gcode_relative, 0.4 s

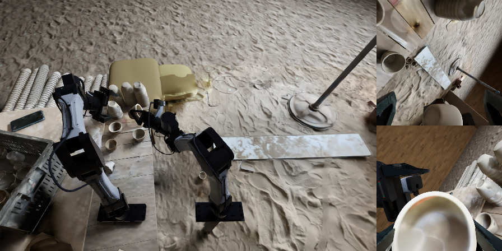R 373 155 726, 51 86 7, 54 -25 -80, 67. L 402 260 739, 50 -50 -71, 67 -30 68, 97. Camera -187 -48 1427, 57 -3 -82, -2 -100 2

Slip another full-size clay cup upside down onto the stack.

T1 G91 G1 X18.0 Y-1.2 Z-9.1 A1.7 B2.1 C-3.1 S64.1
T2 G91 G1 X-6.5 Y-24.5 Z21.7 A-16.9 B7.9 C2.8 S98.0
